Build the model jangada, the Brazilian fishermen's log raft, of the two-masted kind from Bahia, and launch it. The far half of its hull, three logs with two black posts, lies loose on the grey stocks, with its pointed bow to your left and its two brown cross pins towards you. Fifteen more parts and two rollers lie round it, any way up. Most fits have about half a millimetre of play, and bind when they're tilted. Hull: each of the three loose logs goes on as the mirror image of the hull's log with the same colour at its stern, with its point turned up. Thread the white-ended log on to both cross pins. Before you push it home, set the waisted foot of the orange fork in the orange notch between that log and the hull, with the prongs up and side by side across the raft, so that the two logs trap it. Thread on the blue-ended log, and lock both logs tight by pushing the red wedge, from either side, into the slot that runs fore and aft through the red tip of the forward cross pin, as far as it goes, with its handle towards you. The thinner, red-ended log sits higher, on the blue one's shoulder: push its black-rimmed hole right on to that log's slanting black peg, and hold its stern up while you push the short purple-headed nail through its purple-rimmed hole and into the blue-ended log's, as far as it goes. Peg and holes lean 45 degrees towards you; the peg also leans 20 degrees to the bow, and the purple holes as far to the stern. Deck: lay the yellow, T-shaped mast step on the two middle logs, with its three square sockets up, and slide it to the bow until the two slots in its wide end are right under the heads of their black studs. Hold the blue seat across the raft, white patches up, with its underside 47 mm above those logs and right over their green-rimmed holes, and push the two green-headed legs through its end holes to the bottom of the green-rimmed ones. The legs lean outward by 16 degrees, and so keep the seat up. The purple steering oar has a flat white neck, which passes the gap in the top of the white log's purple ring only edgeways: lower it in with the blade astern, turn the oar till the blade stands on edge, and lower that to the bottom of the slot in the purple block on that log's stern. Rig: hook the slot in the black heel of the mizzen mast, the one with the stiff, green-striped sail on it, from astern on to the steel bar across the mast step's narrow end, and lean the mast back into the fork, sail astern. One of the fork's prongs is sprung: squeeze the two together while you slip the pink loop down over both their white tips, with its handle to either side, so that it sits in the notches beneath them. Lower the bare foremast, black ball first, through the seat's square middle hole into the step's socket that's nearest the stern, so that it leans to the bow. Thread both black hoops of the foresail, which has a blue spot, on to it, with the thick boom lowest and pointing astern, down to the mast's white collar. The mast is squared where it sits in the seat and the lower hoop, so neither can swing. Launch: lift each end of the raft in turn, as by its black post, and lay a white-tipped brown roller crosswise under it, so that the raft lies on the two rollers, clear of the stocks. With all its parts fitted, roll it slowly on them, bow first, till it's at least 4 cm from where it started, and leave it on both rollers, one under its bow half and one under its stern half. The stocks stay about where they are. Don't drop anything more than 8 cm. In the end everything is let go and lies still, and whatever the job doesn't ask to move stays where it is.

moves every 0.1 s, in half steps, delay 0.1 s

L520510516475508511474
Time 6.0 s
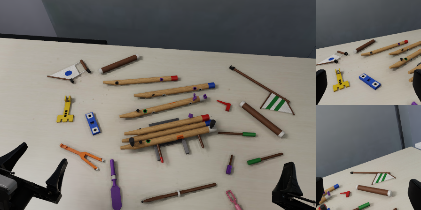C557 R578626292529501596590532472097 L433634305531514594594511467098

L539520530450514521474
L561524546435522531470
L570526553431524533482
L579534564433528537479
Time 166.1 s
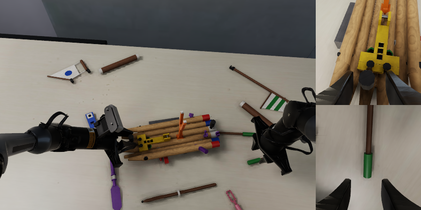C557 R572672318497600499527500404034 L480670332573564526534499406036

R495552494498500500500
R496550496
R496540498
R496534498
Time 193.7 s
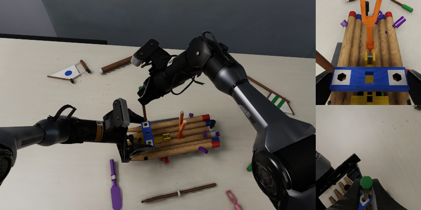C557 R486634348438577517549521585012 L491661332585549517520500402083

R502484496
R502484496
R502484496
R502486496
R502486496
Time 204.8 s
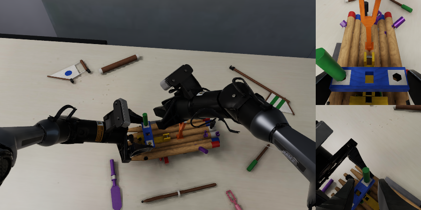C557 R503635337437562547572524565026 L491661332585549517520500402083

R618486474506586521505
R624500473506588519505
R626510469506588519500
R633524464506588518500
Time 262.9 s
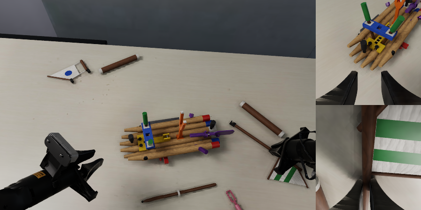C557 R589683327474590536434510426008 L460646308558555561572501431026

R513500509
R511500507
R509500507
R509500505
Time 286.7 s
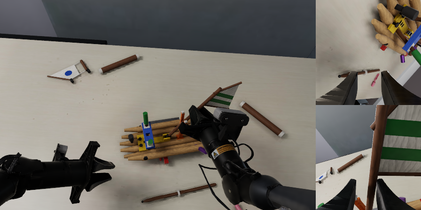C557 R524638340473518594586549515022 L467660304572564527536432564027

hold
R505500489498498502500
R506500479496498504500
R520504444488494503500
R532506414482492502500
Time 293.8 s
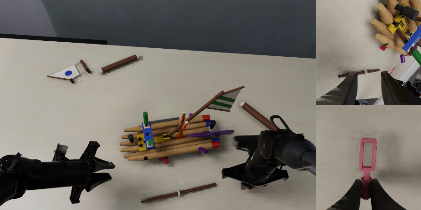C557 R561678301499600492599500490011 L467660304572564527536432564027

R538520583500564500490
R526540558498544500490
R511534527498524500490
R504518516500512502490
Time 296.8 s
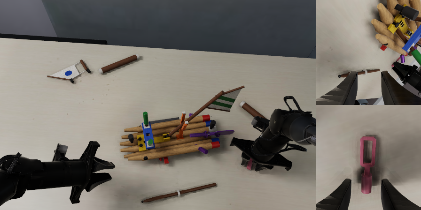C557 R568681315493600496588505453034 L467660304572564527536432564027

R491470491553532523500
R491480493560530512500
R491480495562528500500
R495478494560518482500
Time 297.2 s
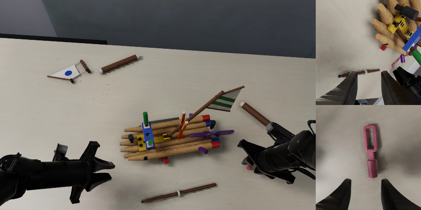C557 R566676313484594530576531443034 L467660304572564527536432564027

R499476492555512466500
R501472490544506455500
R503480492527504465500
R506486495514502480500
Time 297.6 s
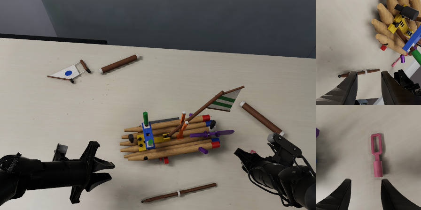C557 R565672313503584554579531447034 L467660304572564527536432564027

R504494498505500491500
R500498496
R497498494
R497500494
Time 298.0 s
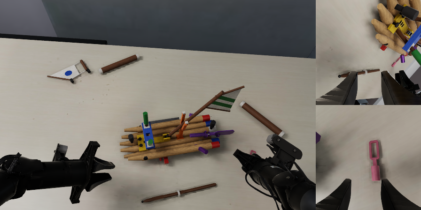C557 R566671313506583556580530447034 L467660304572564527536432564027

R498500496
hold
hold
R499492494509498485500
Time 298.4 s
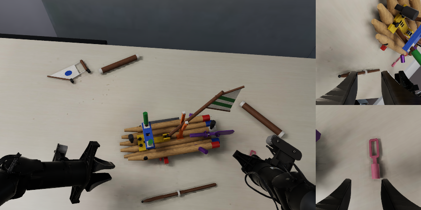C557 R566671313506583556580530448034 L467660304572564527536432564027

R501488490519496472500
R503486488522492458500
R503486492521490452500
R507502505509492453500
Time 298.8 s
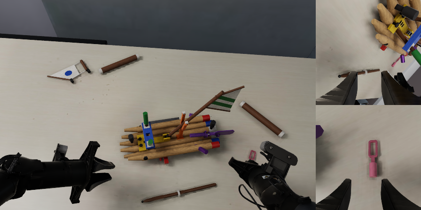C557 R565670311518574565588518456034 L467660304572564527536432564027

R513524513496502458500
R511526513491504473500
R505512512497502486500
R501504508
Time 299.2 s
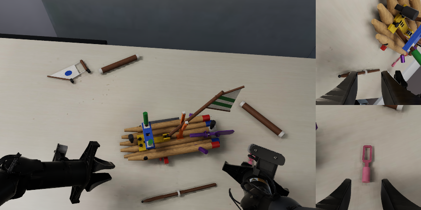C557 R567673311531571563589501455034 L467660304572564527536432564027

R499502506
R499502506
R499502506
R499500506
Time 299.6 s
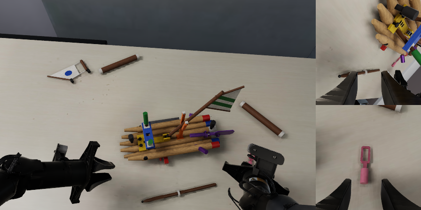C557 R567673312532571563589500455034 L467660304572564527536432564027

R498500504
hold
hold
hold
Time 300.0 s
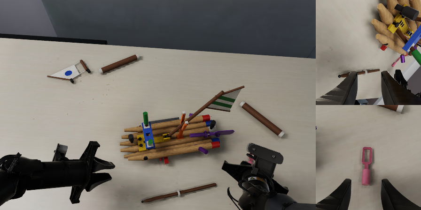C557 R567673312531571563589500455034 L467660304572564527536432564027

hold
R503512508
R504524518502502502500
R504520516
R506520516
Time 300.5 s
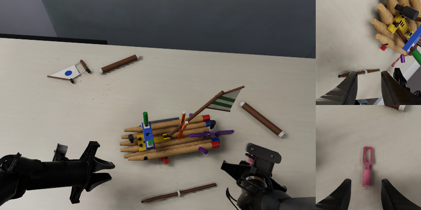C557 R567676314531571563589501455034 L467660304572564527536432564027

R507520513
R507522511
R507514507
R507510507
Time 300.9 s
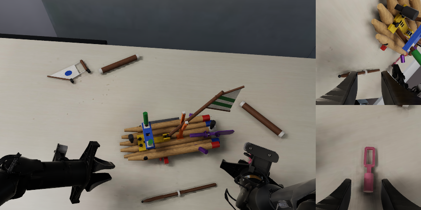C557 R567679315531571564589501455034 L467660304572564527536432564027

R507512505
R509514505
R509516505
R509514507
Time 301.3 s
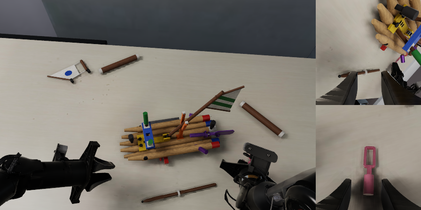C557 R568682316531571564589501455034 L467660304572564527536432564027

R507508505
R504504504
R504500500
R506500499
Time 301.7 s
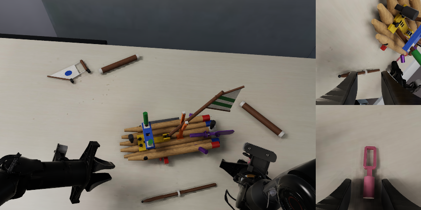C557 R568683317531570564589501455034 L467660304572564527536432564027

R506500499
R506500499
R504500498498500500466
R502500498498500500466
R502500498498500500481
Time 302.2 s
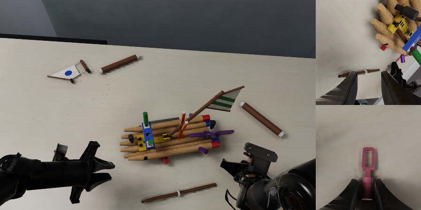C557 R569683317532570564589501455015 L467660304572564527536432564027

R500500498498500500490
R500500498498500500490
R498500498498500500490
hold
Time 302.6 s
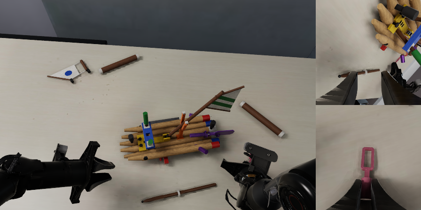C557 R569683317532570564589500455010 L467660304572564527536432564027

hold
hold
hold
R497498492500500504490 L519482512519524504514
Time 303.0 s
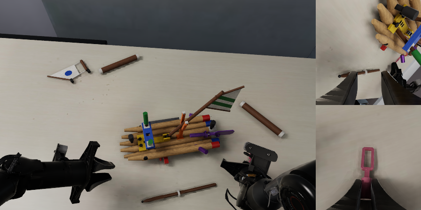C557 R569683317532571563589501455010 L467660304572564527536432564027

R497494486501500508490 L537464524539546508514
R496472484509502527490 L550452537555564511515
R496452484516506543490 L556454539560570512509
R492434465520500542490 L556462539562572512506
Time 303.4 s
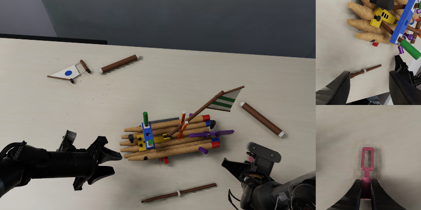C557 R568678316524571566587514453010 L473655309575562522553423535048

R484424445522494536490 L556466539562572512500
R468420441527484529490 L556468539561570510500
R456420444531478531490 L554470539563568508500
R438412464532468523490 L554472539563568506500
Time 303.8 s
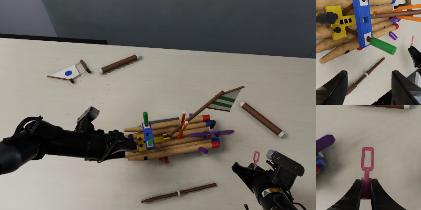C557 R565666309508564576585536461010 L480651316578561514562422493049

R426406479531458513490 L554474539563568506500
R411402497523448492490 L554476539565566504500
R399396510516440478490 L554478539565564504500
R389400533503440468490 L554480539566566501500
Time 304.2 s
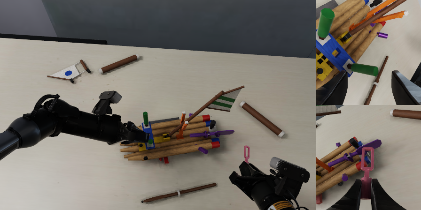C557 R552649306485550585588546488010 L489648324580560506553434447049

R386408548494444460490 L554482537566566501500
R390428565489456455490 L554486537566566499500
R395444577487468451490 L554488535566566497500
R410472589491482453490 L554492535566566497500
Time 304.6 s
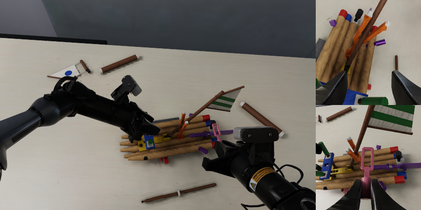C557 R530632316471559576595524518010 L498646332581559498524463410049

R421492596498492456490 L556496535566566495500
R445532570501498472490 L559510526554554497500
R464556544502502484490 L562524518542544496500
R482546520501502494490 L543518506526526497500
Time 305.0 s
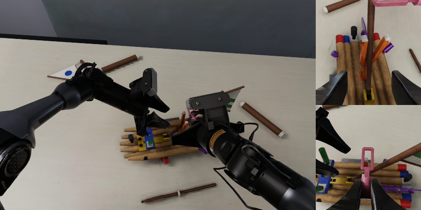C557 R520634327480565573598506521010 L506648338580559491497490401049

R487526509 L524506502514514499500
R490512503 L510494499508506499500
R492508501 L506488503
R492510499 L506490501
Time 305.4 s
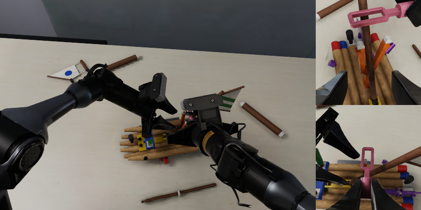C557 R520637329483565574598505519011 L510651337580559488488496401049

R492510499 L506490501
R494508499 L506492499
R496504500 L504496500
L502496500
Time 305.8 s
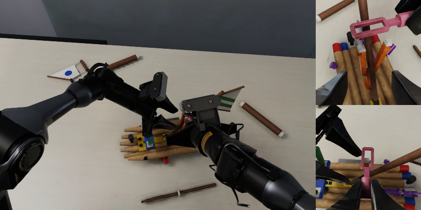C557 R519638329482565574598505520011 L511650338580559488487497401049

hold
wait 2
L510504503
L522512504500498498500
L526518501
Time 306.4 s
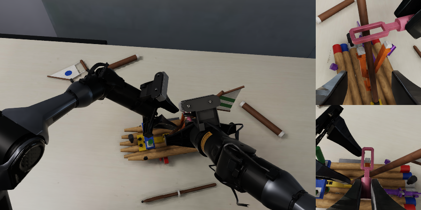C557 R518639329481565574598505520011 L511649338580559489487499401049

L526524499
L524520500
L520516500
L518512502
